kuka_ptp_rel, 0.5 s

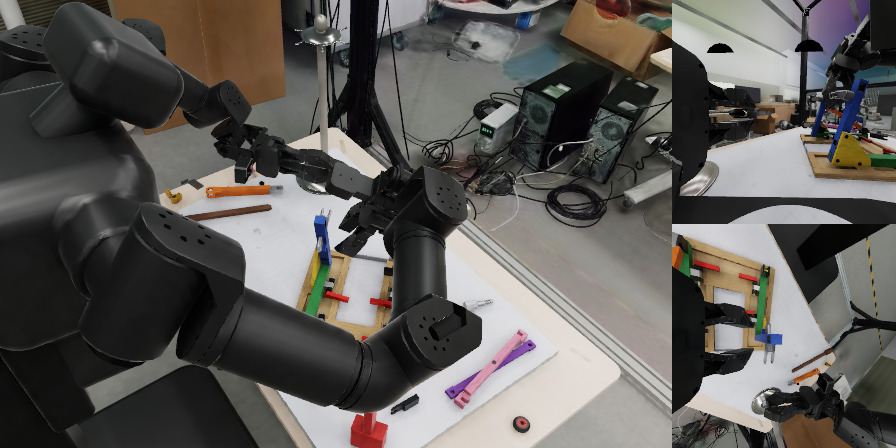R joints -52 -31 64 -87 4 -4 76, 423 38 144, -17 51 -85, 68 68 27, 42. L joints -72 56 -121 -61 -22 -29 52, 533 248 126, 67 -74 -9, -8 5 -100, 21. Camera -52 -630 977, 40 59 -70, 83 -56 0

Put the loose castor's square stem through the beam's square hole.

R: PTP_REL {A1 1.93, A2 4.67, A3 2.26, A4 5.77, A5 3.15, A6 -1.75, A7 -4.00}
R: GRIP(43.8)
L: PTP_REL {A1 0.95, A2 -0.94, A3 -1.03, A4 -7.63, A5 -10.82, A6 12.61, A7 3.50}
L: GRIP(0.0)
